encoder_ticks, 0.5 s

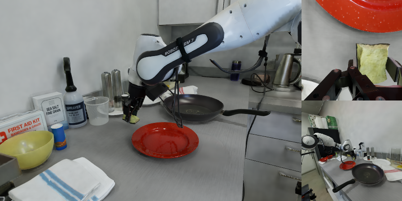R joints 11 54 -13 -65 13 135 -7, 840 32 71, 29 2 -96, -6 100 0, 47. Camera 422 594 387, 47 -82 -33, -87 -49 -2
2169,2663,1899,1305,2198,3587,1969,47

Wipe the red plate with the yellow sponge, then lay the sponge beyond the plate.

2161,2755,1904,1383,2203,3638,1982,8
